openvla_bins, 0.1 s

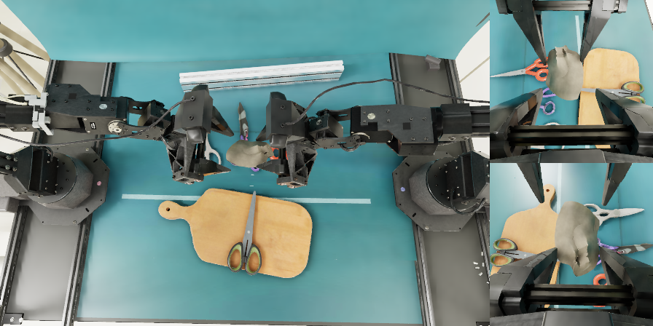R 32 -22 621, -70 19 69, 3 -96 29, 52. L -34 -24 597, 76 25 61, -6 95 -31, 69. Camera 806, -1 -29 -96

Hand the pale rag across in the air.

128 128 128 128 128 128 47 131 128 131 129 128 128 255
